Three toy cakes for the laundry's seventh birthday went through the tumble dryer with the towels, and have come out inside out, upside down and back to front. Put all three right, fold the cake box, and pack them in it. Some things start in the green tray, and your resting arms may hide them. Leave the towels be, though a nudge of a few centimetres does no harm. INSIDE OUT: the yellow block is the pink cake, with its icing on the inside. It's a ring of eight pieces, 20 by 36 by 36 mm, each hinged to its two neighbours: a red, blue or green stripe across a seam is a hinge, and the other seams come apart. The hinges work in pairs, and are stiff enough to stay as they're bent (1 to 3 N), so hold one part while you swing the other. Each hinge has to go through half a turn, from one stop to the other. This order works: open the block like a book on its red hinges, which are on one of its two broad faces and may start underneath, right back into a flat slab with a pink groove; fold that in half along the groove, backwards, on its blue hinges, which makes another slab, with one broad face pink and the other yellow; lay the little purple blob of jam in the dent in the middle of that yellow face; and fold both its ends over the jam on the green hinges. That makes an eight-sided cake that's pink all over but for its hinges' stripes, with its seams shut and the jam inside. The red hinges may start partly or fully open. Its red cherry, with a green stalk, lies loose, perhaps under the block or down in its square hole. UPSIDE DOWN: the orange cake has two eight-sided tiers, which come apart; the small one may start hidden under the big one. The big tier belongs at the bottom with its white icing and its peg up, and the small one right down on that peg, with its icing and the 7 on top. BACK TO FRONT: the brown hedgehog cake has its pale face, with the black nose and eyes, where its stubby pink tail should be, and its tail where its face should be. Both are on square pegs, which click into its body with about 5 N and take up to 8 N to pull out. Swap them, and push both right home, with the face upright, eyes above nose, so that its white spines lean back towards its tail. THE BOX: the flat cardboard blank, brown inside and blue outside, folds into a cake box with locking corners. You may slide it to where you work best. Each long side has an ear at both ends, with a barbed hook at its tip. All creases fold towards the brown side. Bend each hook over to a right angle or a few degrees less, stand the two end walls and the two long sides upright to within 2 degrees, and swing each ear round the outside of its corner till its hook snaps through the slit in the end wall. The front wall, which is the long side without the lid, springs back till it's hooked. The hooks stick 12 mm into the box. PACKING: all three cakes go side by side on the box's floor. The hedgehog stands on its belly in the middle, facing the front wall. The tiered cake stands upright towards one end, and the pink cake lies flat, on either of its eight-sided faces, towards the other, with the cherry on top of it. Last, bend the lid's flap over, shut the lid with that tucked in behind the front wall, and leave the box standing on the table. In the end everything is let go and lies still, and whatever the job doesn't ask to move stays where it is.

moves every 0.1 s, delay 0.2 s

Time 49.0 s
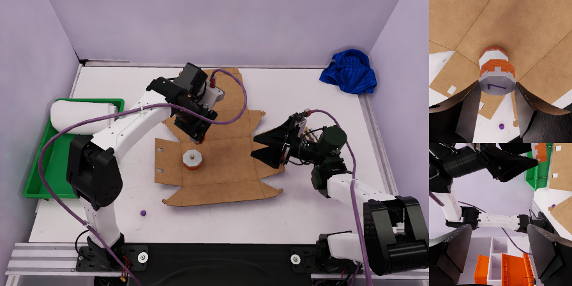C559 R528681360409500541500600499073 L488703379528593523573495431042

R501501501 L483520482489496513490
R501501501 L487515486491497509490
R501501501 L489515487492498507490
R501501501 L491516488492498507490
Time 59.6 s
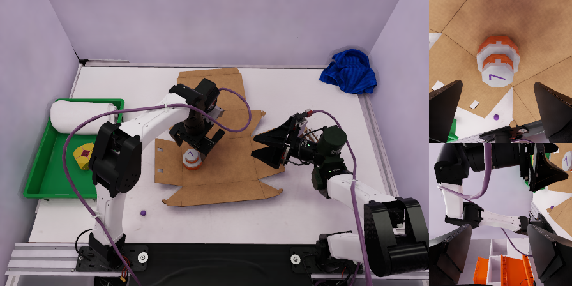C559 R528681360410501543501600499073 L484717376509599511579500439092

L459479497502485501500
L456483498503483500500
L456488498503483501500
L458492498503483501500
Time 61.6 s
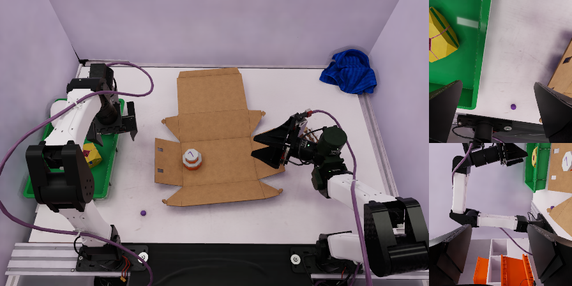C559 R528681360410501543501600499073 L422707380493597523597502523092

L464503503505488503500
L464507504504488502500
L458510504504487502500
L462510503503488502500
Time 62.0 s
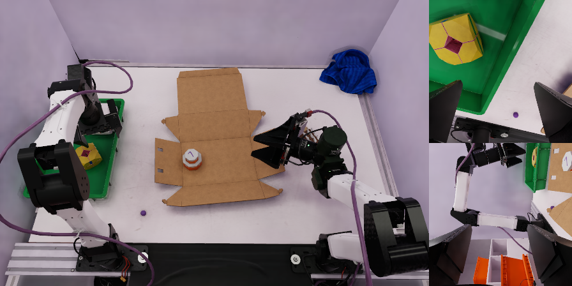C559 R528681360410501543501600499073 L412707381489596525593501536092

L467513503502490502500
L474514504501492501500
L475514503501492501500
L475512502501492501500
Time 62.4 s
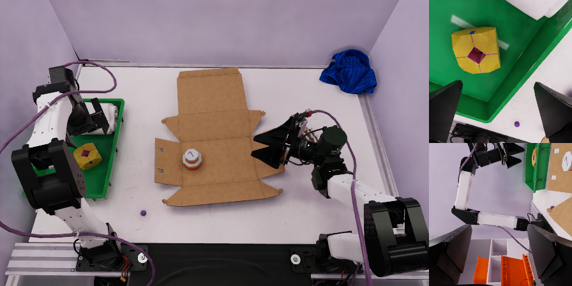C559 R528681360410501543501600499073 L402708382485595527589501546092

L479510502501493501500
L483509502501495501500
L485508503501496501500
L485508503501496501500
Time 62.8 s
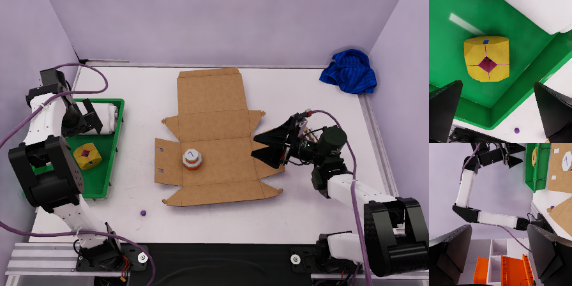C559 R528681360410501543501600499073 L396710382484595527585500552092

L485508502501496501500
L485507503501496501500
L487506502501496501500
L490505502
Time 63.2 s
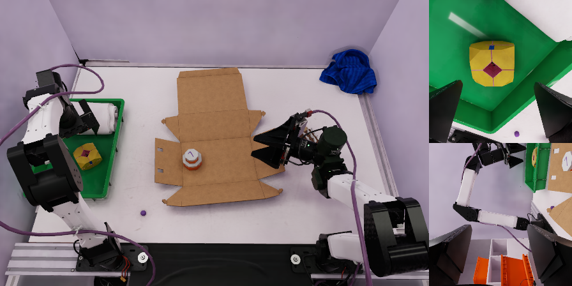C559 R528681360410501543501600499073 L394711383483595527584500554092

L493504503
L494503503
L494503503
L494503502
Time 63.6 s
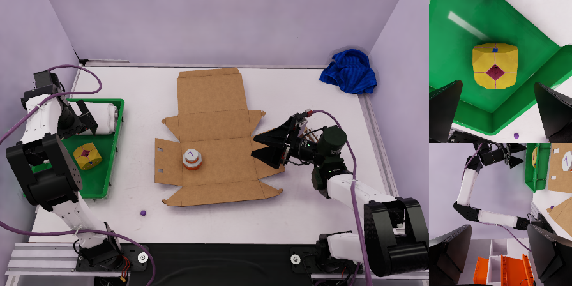C559 R528681360410501543501600499073 L393712383482595526583500556092

L494503502
L494503502
L494503502
L494503502
L494503502
L495503501
L497502500
hold
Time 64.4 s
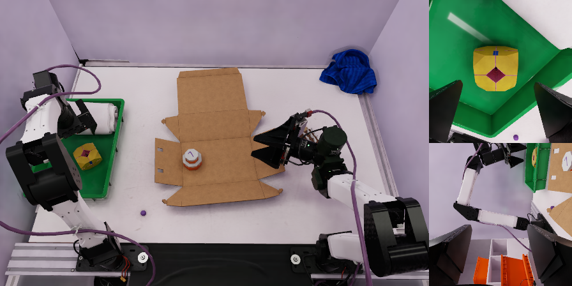C559 R528681360410501543501600499073 L392712383482595527583500556092

hold
hold
hold
hold
hold
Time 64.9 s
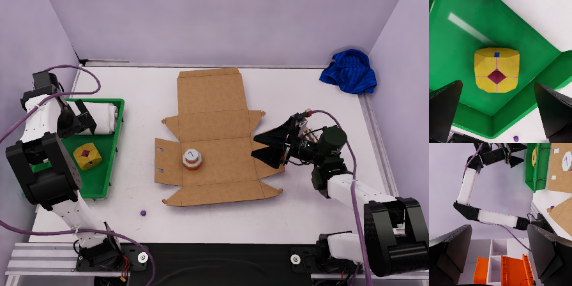C559 R528681360410501543501600499073 L391713383481594527582500557092

L498515500
L497527501499501500500
L497530500
L498531500
L498525502
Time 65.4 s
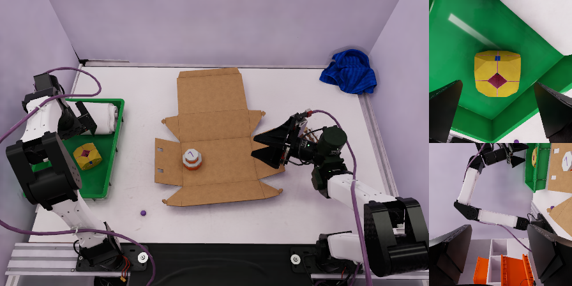C559 R528681360410501543501600499073 L391718383481595526582501557092

L498521503
L499517502
L499515501
L499513501
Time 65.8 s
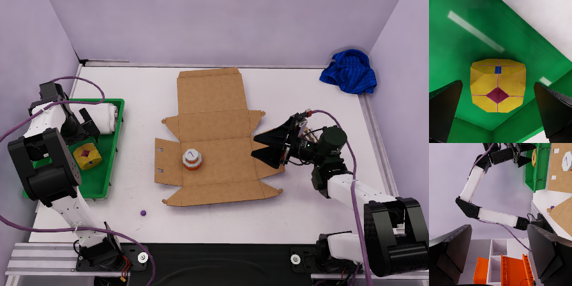C559 R528681360410501543501600499073 L391724383482595526582501557092

L499512500
L500512500
L500513498
L501513498
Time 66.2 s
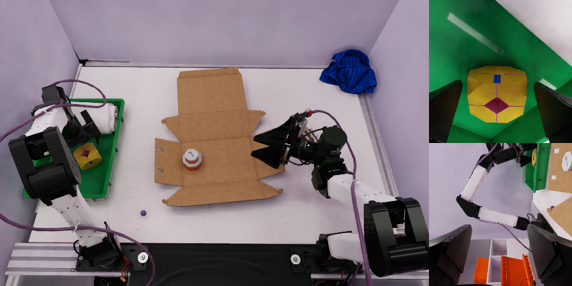C559 R528681360410501543501600499073 L390727384481595527582500557092

L501511498
L501508498
L500505499
L501503498
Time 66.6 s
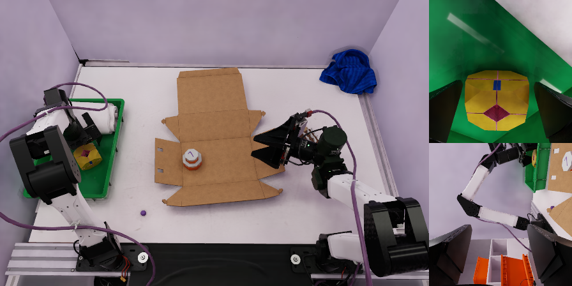C559 R528681360410501543501600499073 L390730384481595527582500557092

L501503498
L501503497
L501503497
L501503497
L501503497
L501503497
L501503497
L501503497
L501502498
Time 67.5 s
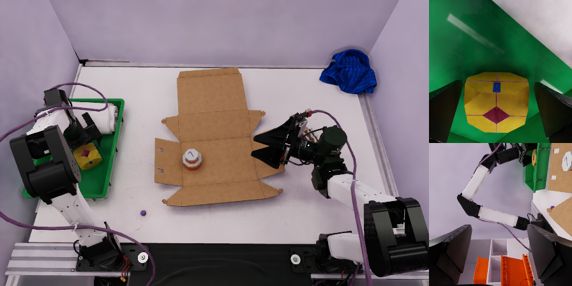C559 R528681360410501543501600499073 L390731384481594527582500557092

hold
hold
hold
L500500500500501500460
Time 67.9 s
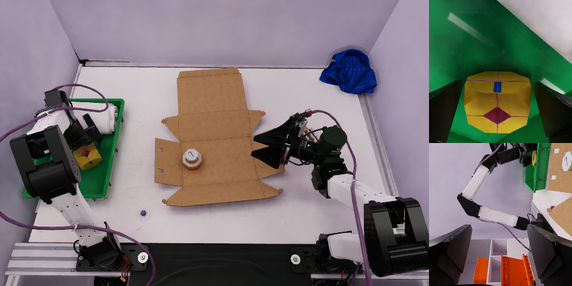C559 R528681360410501543501600499073 L390731383481595526583501556092

L500500500500501500460
L500500500500501500460
L500500500500500500460
L500500500500500500460
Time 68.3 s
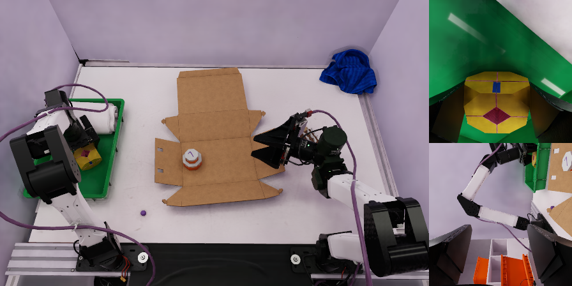C559 R528681360410501543501600499073 L390731383481595526583501556071

L500500500500500500460
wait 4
L500491500
L500482500
L500473500
L500464501
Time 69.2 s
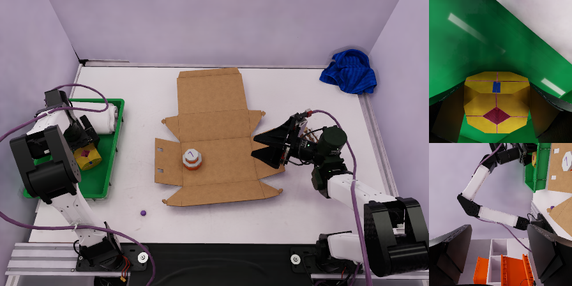C559 R528681360410501543501600499073 L390731383481595526583501556071

L499448504
L498436505503500501490
L499445503504500501490
L500458500504500501490
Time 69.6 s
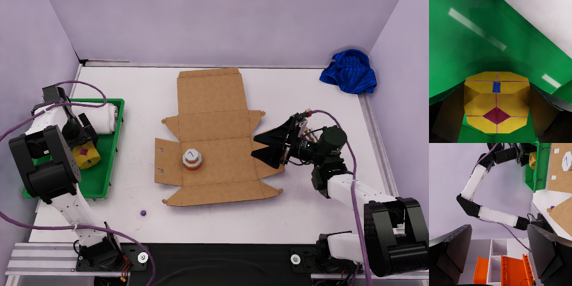C559 R528681360410501543501600499073 L390726383483596523583502556071

L502471497
L502477498
L501477501504501501490
L500477503504501502490
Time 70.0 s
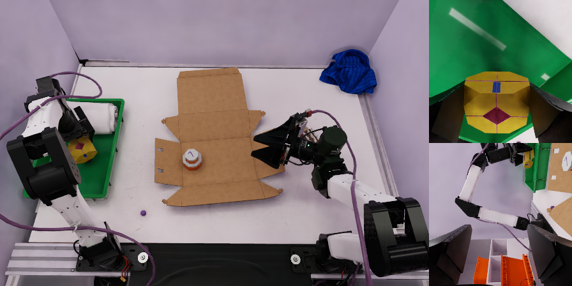C559 R528681360410501543501600499073 L390720383483596523583502556071

L500477503505501502490
L500477504505500502490
L500477504505500502490
L500477504505500502490
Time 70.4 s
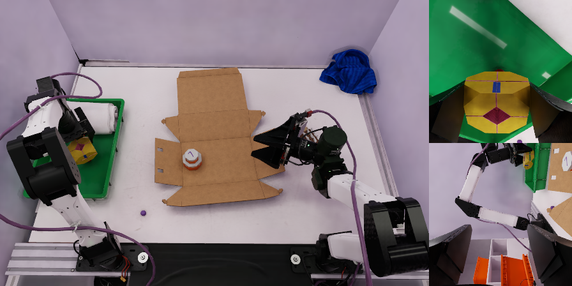C559 R528681360410501543501600499073 L390720382483596522583502556071

L500477504505500502490
L500477505505500502490
L500477505505500502490
L499478505505500502490
L499479505505500502490
L499480505505500502490
L499480505505500502490
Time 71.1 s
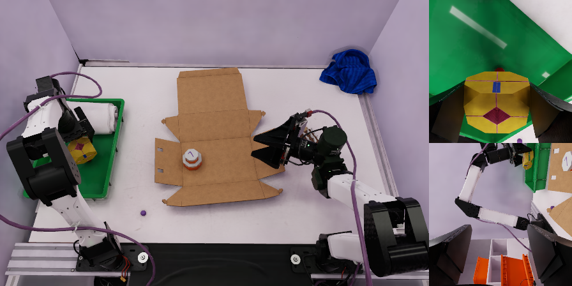C559 R528681360410501543501600499073 L391719382483596522583502556071

L499480505505500502490
L499480505505500502490
L499480506505500502490
L499480506505500502490
L499482505505500502490
L500487504504500501490
L500490503
L500491503
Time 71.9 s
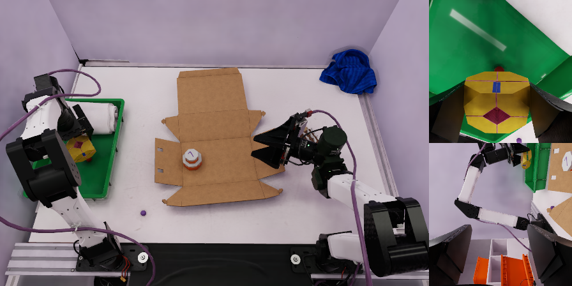C559 R528681360410501543501600499073 L390716383482595524583501556071

L500491503
L500491503
L500491503
L500491503
L500492503
L501495502
L501498501
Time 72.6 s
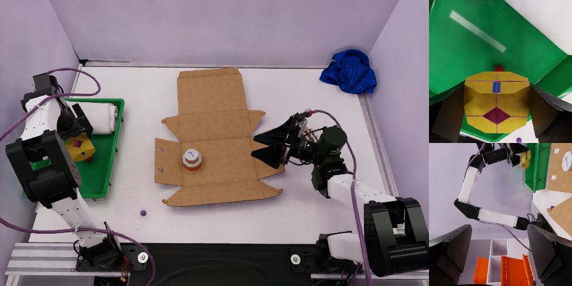C559 R528681360410501543501600499073 L390714383481595526583501556071

hold
L501502499
L501502500
L501502500
L501502500
L501502500
L501502500
L501502500
R498500500500502500521 L504488500501500499490
R496499500500505500521 L508473500502500497490
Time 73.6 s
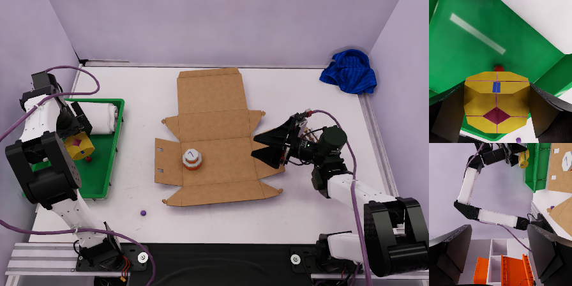C559 R528681360410501543501600499073 L390713383481595527583501556071

R494499500500507500515 L511461500503500497490
R493499499500509500500 L525462501507499493490
R491501500499509500500 L539472498509498488490
R493503501498510500500 L545485496508498485490
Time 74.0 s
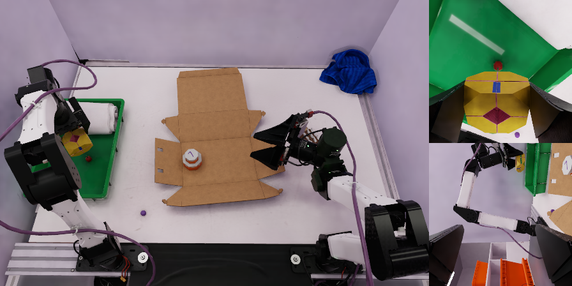C559 R528680360411500546500600500093 L390706384481594529583499556071

R493505503497511500500 L552494497509498482490
R493505503497512500500 L555502496509498480490
R494504503497511500500 L551506497508498481490
R494503503497511500500 L550502503511498482490
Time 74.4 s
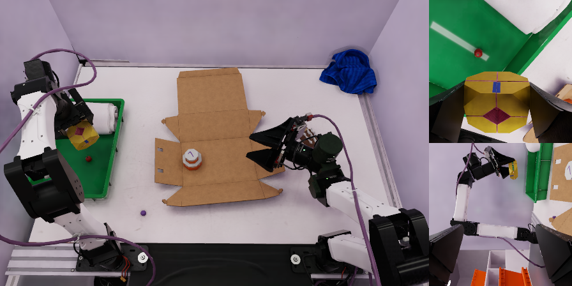C559 R525680359415499553500600502093 L402697382491591540581483557071

R495504504497512500500 L550498507513498482490
R495504504497511499500 L546499508513498483490
R495505504497511499500 L548498508513498482490
R496505504497512499500 L549497509514497481490
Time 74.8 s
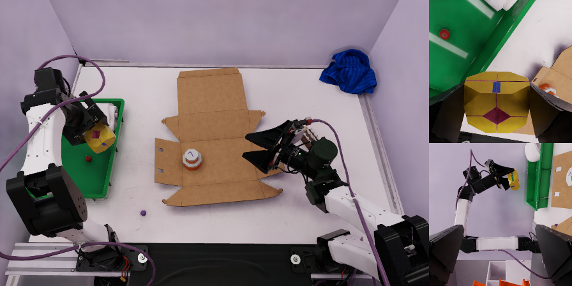C559 R522679359419499559500600502093 L414695381502588548577468556071

R496505504497511499500 L546498509513498482490
R496506503497512499500 L548497509514498481490
R496505504497513499500 L549494511515498481490
R496505503498512499500 L546496510513498482490
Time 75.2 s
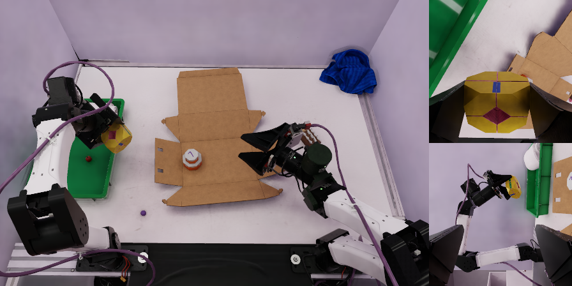C559 R520679359424499565500600502093 L427693380512581558570452553071

R497505503498512499500 L548494510514498482490
R498505505498513499500 L548492512515497481490
R498506504498512499500 L543494511514497482490
R497505504498512499500 L545492511514498482490
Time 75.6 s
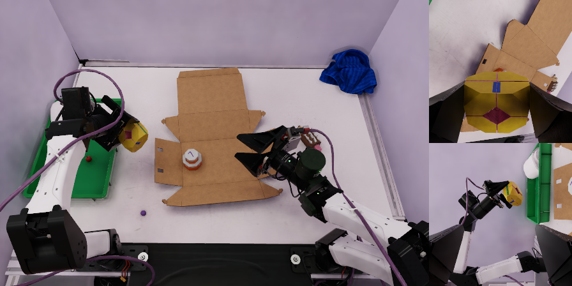C559 R517679359431500572501600501093 L442691380522570568561435546071

R498505504498513499500 L545489513515497481490
R498504504498512499500 L542490512514497483490
R498504504498512499500 L543489512515496483490
R498503505499513499500 L542488513516495482490
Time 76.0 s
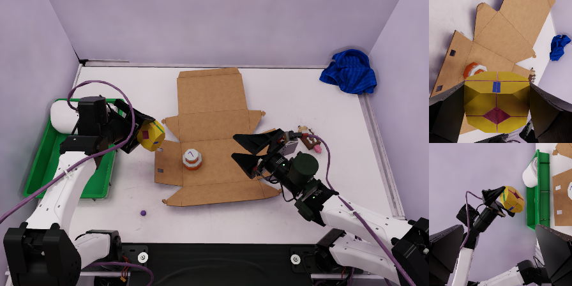C559 R515679358437500578501600501093 L456689379533558575550422538071

R498503504499512500500 L537488513516494484490
R497502504499512500500 L539486513517494483490
R497498505500513501500 L540483514518493482490
R498494505501512501500 L536482513517493483490
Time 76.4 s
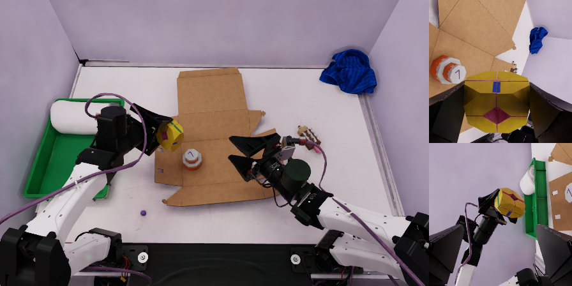C559 R514681358443502582503600499093 L467688379539547579540414531071

R497491505501512502500 L538482512517493482490
R497487506502512503500 L535484514517492482490
R496485505502512504500 L533488513515492483490
R497484505503509504500 L522491511512493486490
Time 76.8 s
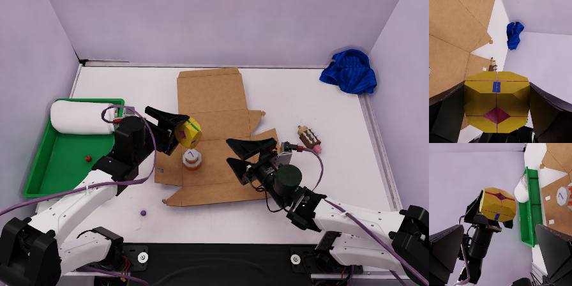C559 R512684358450505587505600497093 L480684379543530585527406520071

R498484505503508504500 L517488510511493487490
R499484505502507504500 L513487509511494488490
R496484503502506504500 L514492508510495489490
R495485502502505504500 L515498505508496491490
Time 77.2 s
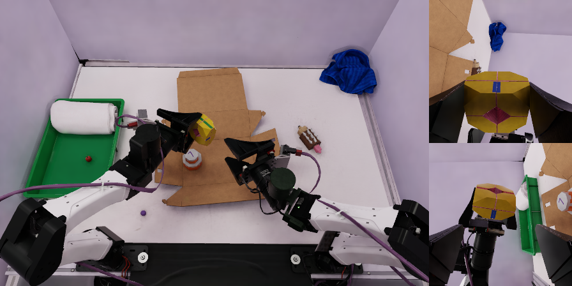C559 R511683358457504590505600498093 L489682380543518589517402512071

R496487502502505503500 L512500503507497492490
R497488502502505503500 L509499503506497492490
R497487502502504503500 L508499503506497493490
R496486502502504504500 L508500502505497493490
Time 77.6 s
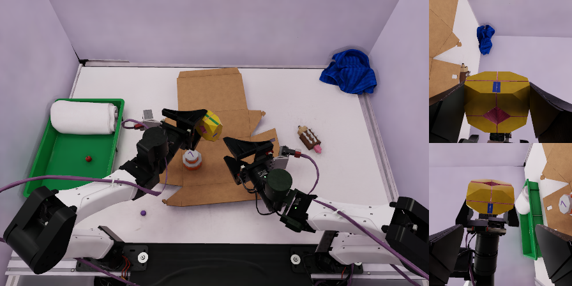C559 R511683358461504592505600498093 L494680381542509590510401506071

R496487501502503503500 L509502501505498494490
R496487501501503503500 L507503501504498494490
R496488501501502503500 L504503501503498495490
R497488501501501503500 L501504501502498496490
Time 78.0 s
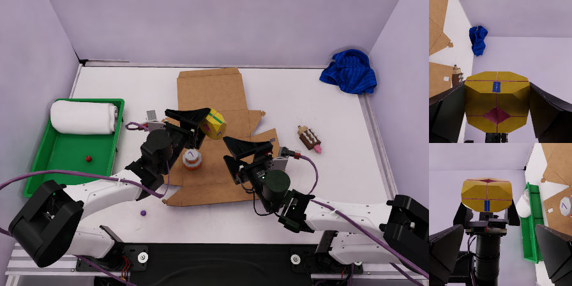C559 R511683359463503593505600498093 L496679381541505591506400503071

R497490500 L500505500501499497490
R496491500 L500506500
R496491500 L501507500
R496491500 L501507500
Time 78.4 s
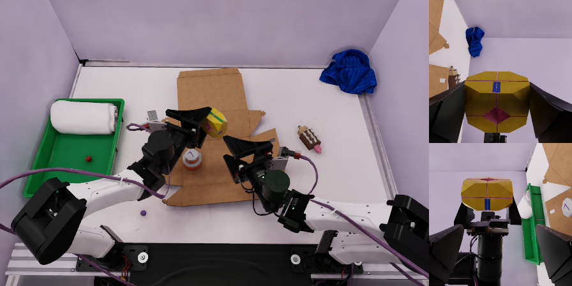C559 R511682359463503593504600499093 L497678382540503591505400502071

R496491500 L501507500
R496491500 L501507500
R497492500 L501507500
R498496500 L501506500
L501507499
L501506499
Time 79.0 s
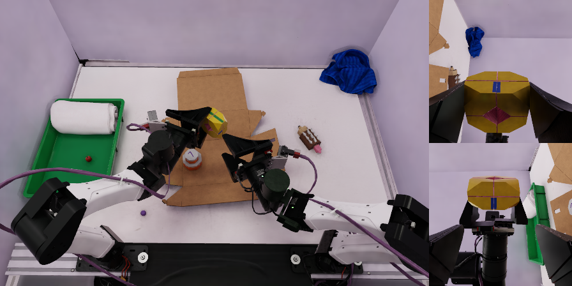C559 R510679359463501593502600500093 L497678382540503591505400502071

L500506499
L501505500
L501505500
L501505500
L501505500
L500505500
L500504500
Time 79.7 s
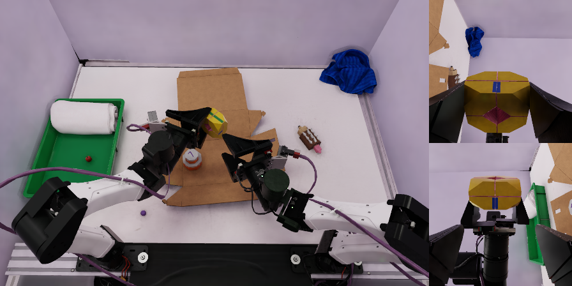C559 R510679359464501593502600500093 L497678382540503591504400502071

L500502499
hold
hold
hold
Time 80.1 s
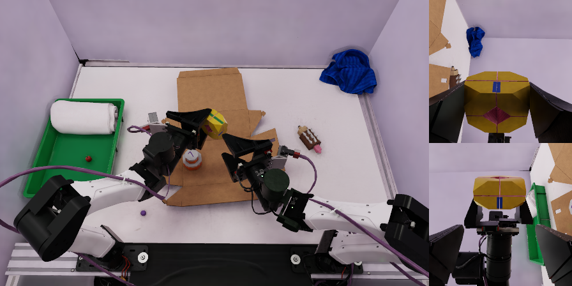C559 R510679359464501593502600500093 L497680382540503592504400502071

hold
hold
hold
hold
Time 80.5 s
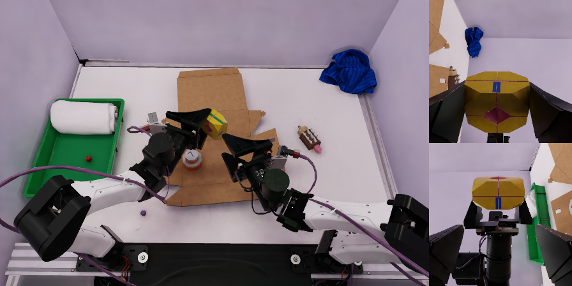C559 R510679359464501593502600500093 L497679382540502592503400501071

hold
hold
R498499508
R495498516499499501500
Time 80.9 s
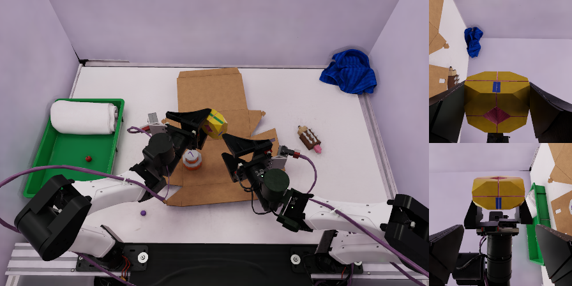C559 R510679359464501593502600500093 L497679382540502592503400501071

R493498523
R492499524499498502500
R493499515499497502500
R492496512500496502500
R493493510501497503500
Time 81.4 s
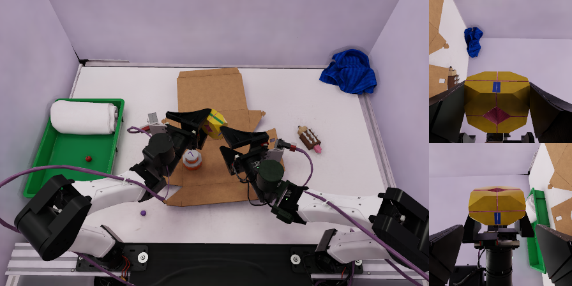C559 R508680366465504594503600497093 L497679382540502592503400501071

R494493512501498503500
R496496509501498502500
R497495507502498502500
R497493508502498503500
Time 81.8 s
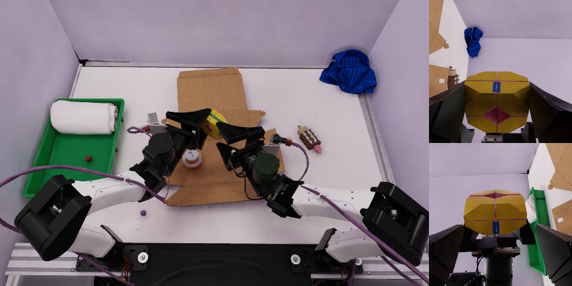C559 R506680369464504593503600496093 L497679382540502592503400501071

R497492509502499503500
R496491510502499503500
R497491509502499503500
R499491507503499503500
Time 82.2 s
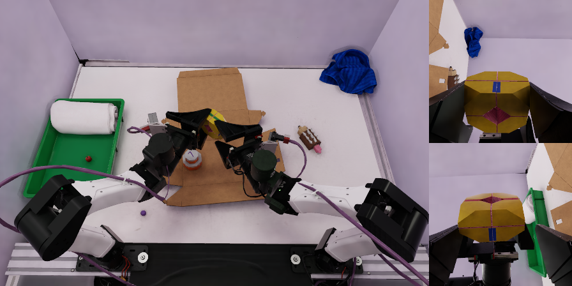C559 R504681371463505593503600496093 L497679382540502592503400501071

R500492504502499503500
R501493502502499503500
R501493502502499503500
R501492502502499503500
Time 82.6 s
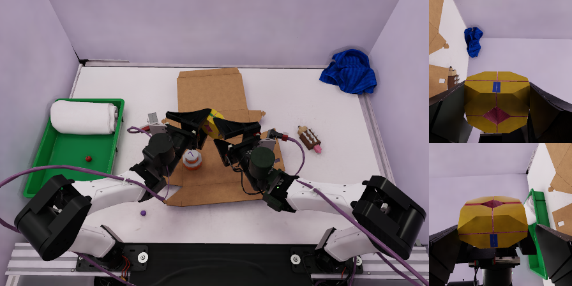C559 R504681372463505593503600496093 L497679382540502592503400501071

R501493502502499503500
R501493502502499503500
R501493502502499503500
R501493502502499503500
R501492502503499503500
R501493502502499502500
R501496501
R501498500
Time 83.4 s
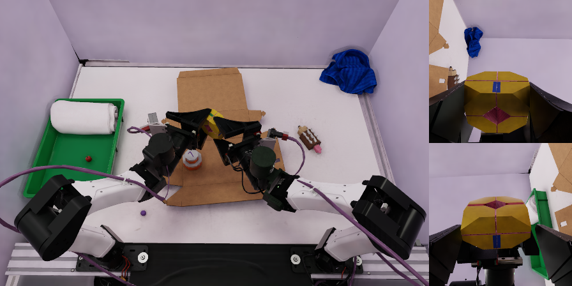C559 R504680373463504593501600497093 L497679382540502592503400501071

hold
R501498500
R501498500
R501498500
